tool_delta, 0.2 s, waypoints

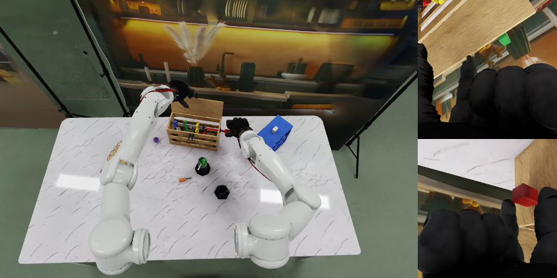R 112 1154 707, -62 77 12, -20 -1 -98, 35, tips -5 -122 194, 0 -179 195, 10 -130 121, 20 -128 110, 29 -125 98. L -102 968 761, 20 98 -8, 19 4 98, 46, tips -52 127 184, -48 193 185, -16 137 116, -2 136 108, 9 134 100. Camera 1298, 0 87 50, 100 0 0

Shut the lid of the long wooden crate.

R492497466501499499504t501499500i501501500 L533539480485510506513t495495500i495505500
